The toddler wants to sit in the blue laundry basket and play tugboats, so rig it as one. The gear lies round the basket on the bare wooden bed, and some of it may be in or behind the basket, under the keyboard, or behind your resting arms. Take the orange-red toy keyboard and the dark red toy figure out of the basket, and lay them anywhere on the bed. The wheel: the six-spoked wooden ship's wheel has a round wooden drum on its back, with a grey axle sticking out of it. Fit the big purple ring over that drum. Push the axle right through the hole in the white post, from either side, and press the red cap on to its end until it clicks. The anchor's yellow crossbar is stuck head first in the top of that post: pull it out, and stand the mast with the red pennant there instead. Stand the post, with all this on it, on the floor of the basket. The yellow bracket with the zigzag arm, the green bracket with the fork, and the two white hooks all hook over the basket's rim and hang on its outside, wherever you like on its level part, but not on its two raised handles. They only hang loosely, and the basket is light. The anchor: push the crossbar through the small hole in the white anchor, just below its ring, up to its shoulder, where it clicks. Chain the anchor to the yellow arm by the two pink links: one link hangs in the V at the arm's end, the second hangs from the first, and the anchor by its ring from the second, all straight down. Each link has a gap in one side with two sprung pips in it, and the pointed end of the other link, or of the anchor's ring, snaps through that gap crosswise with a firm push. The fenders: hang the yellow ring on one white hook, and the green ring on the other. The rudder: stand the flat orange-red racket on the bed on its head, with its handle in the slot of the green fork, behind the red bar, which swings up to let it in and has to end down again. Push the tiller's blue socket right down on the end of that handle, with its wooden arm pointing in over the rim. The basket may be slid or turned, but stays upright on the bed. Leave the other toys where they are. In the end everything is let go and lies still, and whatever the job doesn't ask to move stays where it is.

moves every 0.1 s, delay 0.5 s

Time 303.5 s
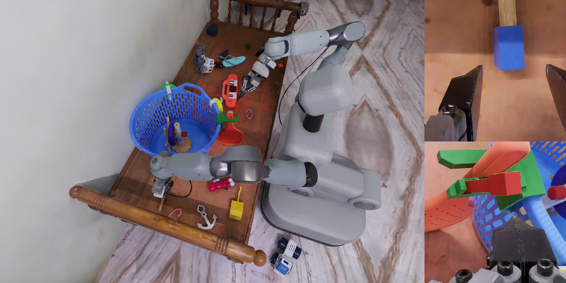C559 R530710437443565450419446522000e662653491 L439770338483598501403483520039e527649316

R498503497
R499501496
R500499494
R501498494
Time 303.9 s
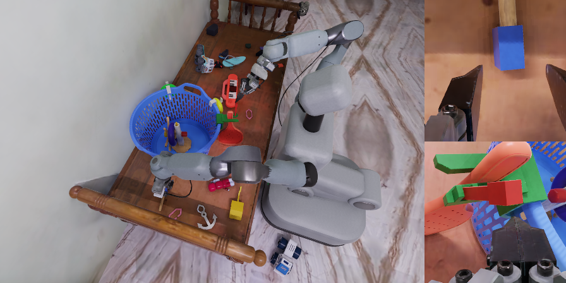C559 R529712435443565450419446522000e660651491 L439770338483598501403483520039e527649316

R501498494e499501501
R500498493e499500501
R500497492
R501498494
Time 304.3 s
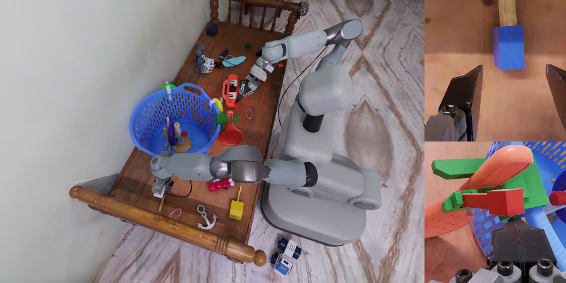C559 R528712433443565450419446522000e658650491 L439770338483598501403483520039e527649316

R501499494
R500499494
R500499493
R501499493
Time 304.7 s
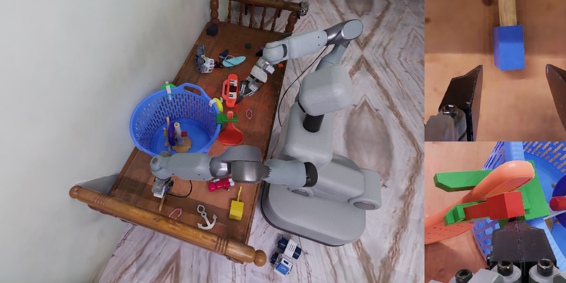C559 R528711430443565450419446522000e658650491 L439770338483598501403483520039e527649316

R501500493
R501500493
R501500494
R501501494
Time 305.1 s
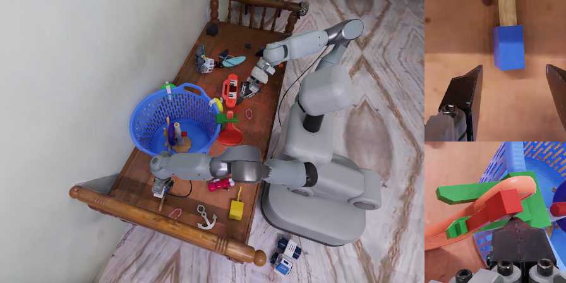C559 R528710427443565450419446522000e658649490 L439770338483598501403483520039e527649316

R500502494
R501502493
R501502493
R501503493
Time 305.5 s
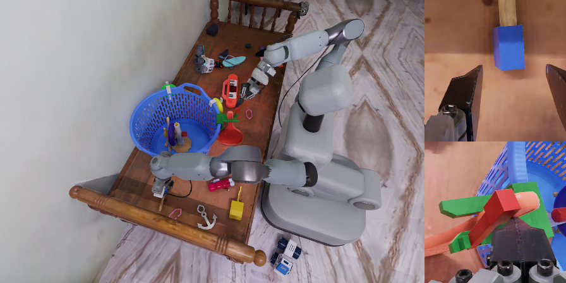C559 R529710424443565450419446522000e657647489 L439770338483598501403483520039e527649316

R501503493
R501502494
R501503494
R500505494
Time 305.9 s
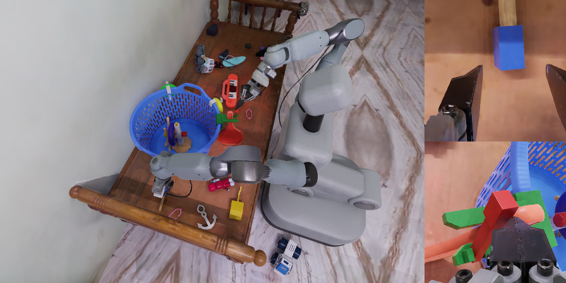C559 R529710422443565450419446522000e656646488 L439770338483598501403483520039e527649316

R501506494e496500502
R501505494e496500503
R501504494
R501505494
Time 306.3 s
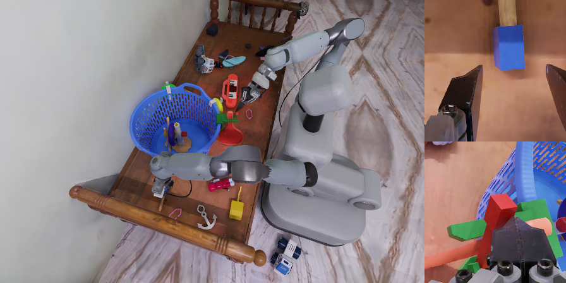C559 R529711419443565450419446522000e655645487 L439770338483598501403483520039e527649316

R501505495
R501506496
R500507496
R501507496
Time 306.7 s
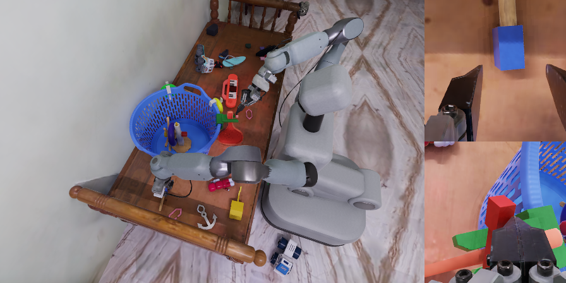C559 R529713416443565450419446522000e654645488 L439770338483598501403483520039e527649316

R501507496
R501507495
R501507495
R501507496
